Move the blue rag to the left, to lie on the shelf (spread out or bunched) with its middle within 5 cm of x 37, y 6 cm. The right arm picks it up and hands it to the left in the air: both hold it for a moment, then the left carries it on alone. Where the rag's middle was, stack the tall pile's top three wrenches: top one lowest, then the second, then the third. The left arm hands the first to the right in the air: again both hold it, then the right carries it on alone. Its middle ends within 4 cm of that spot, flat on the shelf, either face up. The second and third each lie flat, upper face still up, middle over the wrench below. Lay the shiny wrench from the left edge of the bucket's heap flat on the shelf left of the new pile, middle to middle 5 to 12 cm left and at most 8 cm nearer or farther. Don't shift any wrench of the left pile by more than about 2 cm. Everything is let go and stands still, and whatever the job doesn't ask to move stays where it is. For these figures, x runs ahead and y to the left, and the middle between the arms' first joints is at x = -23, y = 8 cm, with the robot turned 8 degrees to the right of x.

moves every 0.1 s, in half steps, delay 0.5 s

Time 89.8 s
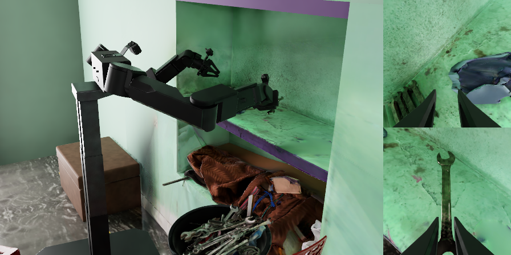C519 R585625662549557566587476456020e508592575 L535615775588548498480534408029e431636796

R540528432505530515490 L495524541483468504500
R537542439502524512490 L497532546483466506500e504504495
R531554450503518510490 L501540552482468508500e505498498
R521556469502510507490 L507550559487472512500
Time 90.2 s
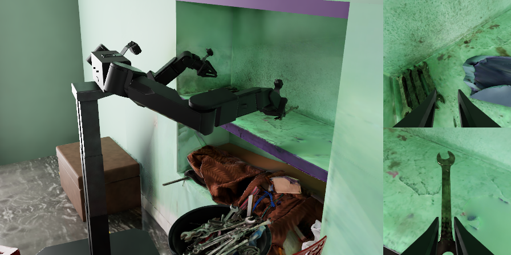C519 R593629650555563555576490436020e507594574 L533618786585551515503523403029e431640793

R513554484 L511552565486474509500
R508542490 L514544553488480508500
R506536490 L517542550489482506500
R504528489 L518542548490484505500
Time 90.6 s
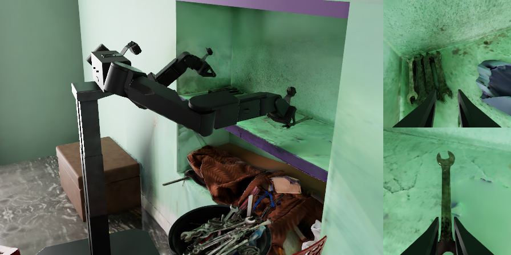C519 R600635638559566547564498423020e507596574 L532621795579555527526510404029e432642791

R503524493 L515544544489486506500e511488504
R500518494 L511532526493490506500e506488507
R501514496 L511526517498496506500
R501512496 L505528519499496504500
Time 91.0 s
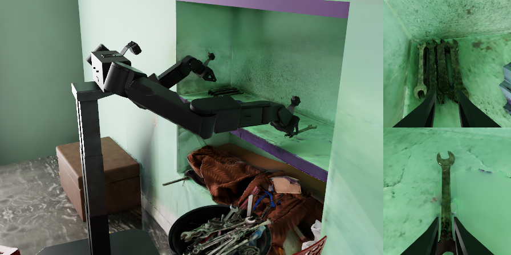C519 R602643636559566547562500422020e508598576 L533630806571562535541505409029e433642791

R500512494e497512501 L503534520496494505500
R500512494 L502530516496496505500
R501508496 L503524510
R501504496 L502522505
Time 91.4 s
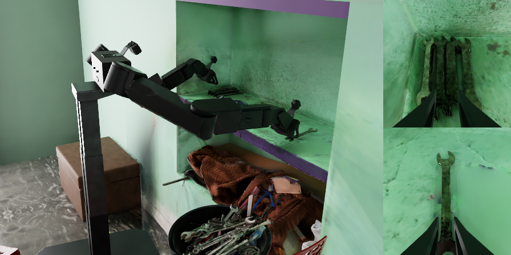C519 R603645636559566546562500421020e508599576 L536635813567565537548501412029e434641791

R503500497 L504524501
R503500497 L502528501
R504500495 L502526501
L501528498
